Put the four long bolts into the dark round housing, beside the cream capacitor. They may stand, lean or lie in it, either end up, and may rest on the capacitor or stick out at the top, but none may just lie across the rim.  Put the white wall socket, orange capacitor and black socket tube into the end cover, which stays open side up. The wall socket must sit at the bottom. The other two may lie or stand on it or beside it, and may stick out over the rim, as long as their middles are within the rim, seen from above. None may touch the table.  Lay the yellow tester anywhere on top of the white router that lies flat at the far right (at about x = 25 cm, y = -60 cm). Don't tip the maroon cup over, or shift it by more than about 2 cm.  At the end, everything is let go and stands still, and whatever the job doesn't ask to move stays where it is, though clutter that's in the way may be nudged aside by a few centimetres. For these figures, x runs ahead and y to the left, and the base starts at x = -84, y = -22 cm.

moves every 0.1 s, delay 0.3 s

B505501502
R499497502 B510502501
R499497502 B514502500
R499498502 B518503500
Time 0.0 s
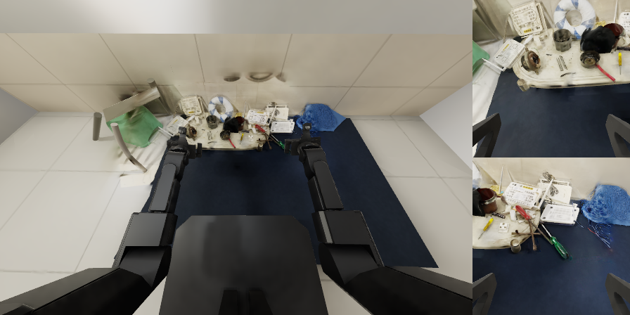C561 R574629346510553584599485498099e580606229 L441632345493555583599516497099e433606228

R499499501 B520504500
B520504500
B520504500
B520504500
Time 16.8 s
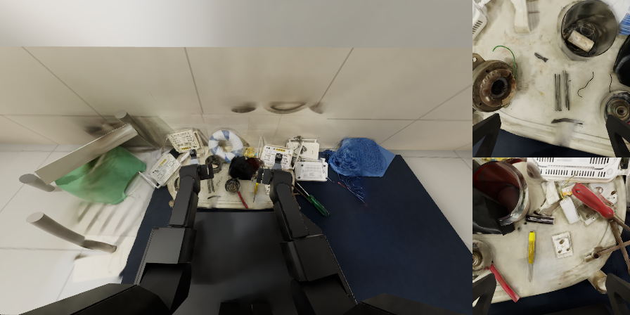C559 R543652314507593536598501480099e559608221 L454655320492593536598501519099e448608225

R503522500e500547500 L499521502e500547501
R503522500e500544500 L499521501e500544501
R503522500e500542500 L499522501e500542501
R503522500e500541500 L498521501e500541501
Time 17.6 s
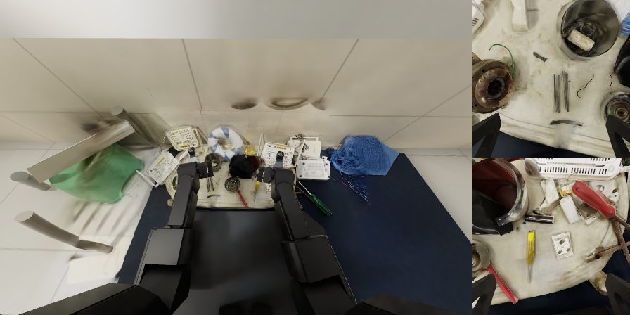C559 R547652309507593536597501478099e562612216 L458655317493593536598500518099e451612222

R502520500e500528500 L498519501e500528501
R501519500e499525500 L497518502e500525501
R501519501e499522500 L497519502e500522501
R501518500e500519500 L498517501e500519501
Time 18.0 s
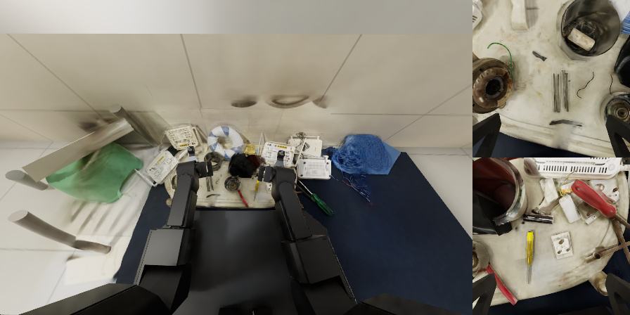C561 R542649306507593536598501479099e558611214 L453651313493593536598499520099e447611218

R501516500e499517500 L498515500e500517501
R501513500e499513500 L498511501e500514501
R501510500e500510500 L498509501e500510501
R501507500 L498506501
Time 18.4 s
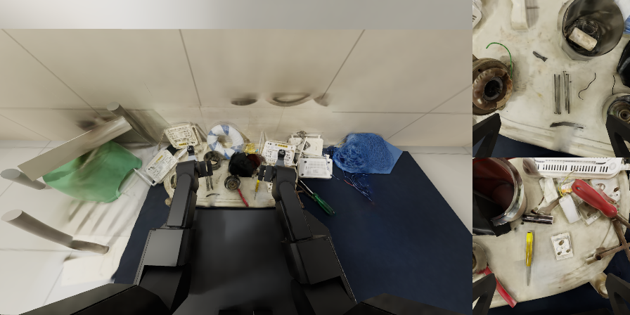C558 R541642313508593536597501476099e555605220 L452645322494593536598500518099e443605227

R501505499 L499504500
R501504499 L499502499
R501504499 L499502499
R500503499 L499502499
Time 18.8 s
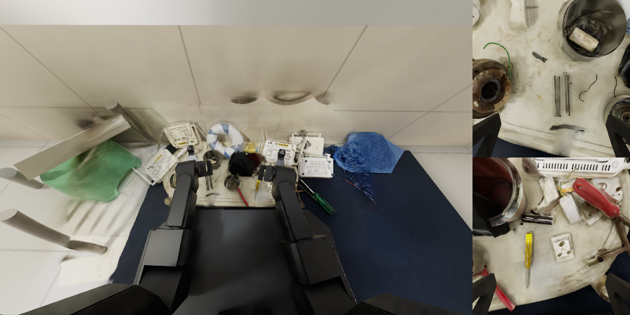C559 R546643314507593537598501478099e562607221 L456646321493593537598500520099e450606226

R501503499 L498502499
R500503499 L499502500
R501503499 L499502500
R501503499 L499502500
R500503499
R500503499
R500502499
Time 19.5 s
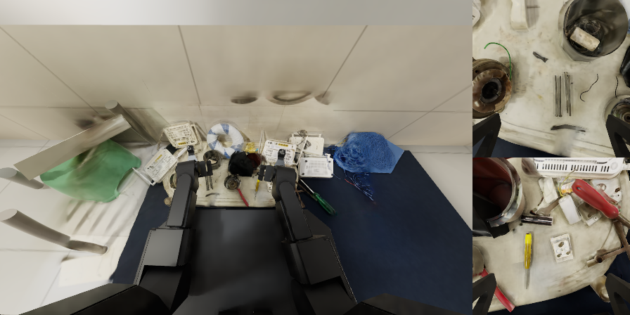C559 R546643314508593537598500478099e562606221 L456646321492593537598501520099e450606226

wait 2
R498501500499497500500 L501501500499504500500
R496501500499494500500 L502501499499507500500
R495503501498486500500 L500502498498515500500
R495505501497479501500e538498510 L503503498497524499500
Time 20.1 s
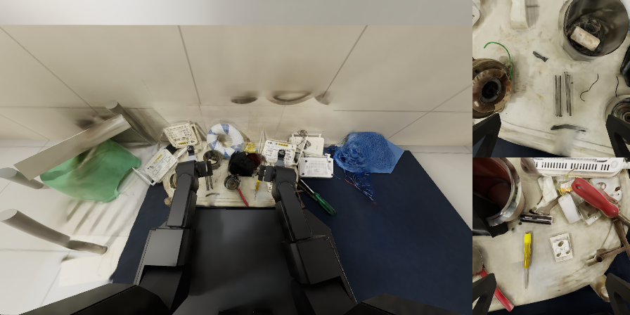C559 R546644314508593536598500479099e563606221 L456647321492593536598501519099e449606226

R498505502498474500500e546496515 L498504498497528501460
R501505505498471498500 L497506498497529502460
R498503508498472499460 L499507500497530502460
R497504508498472499460 L500506501496530502460
